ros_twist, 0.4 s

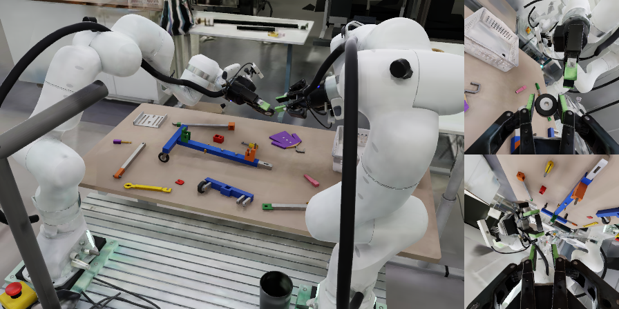R 448 -134 234, 12 89 -44, -86 -13 -50, 27. L 486 -89 189, -46 -88 -11, -63 23 74, 40. Camera -731 -326 829, 80 24 -55, 29 -96 0

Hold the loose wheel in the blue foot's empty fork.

right_twist: {linear: {x: 0.000, y: 0.000, z: 0.000}, angular: {x: 0.00, y: 0.00, z: 0.00}}
right_gripper: {position: 0.027}
left_twist: {linear: {x: -0.031, y: 0.013, z: 0.033}, angular: {x: 0.00, y: 0.21, z: 0.05}}
left_gripper: {position: 0.000}
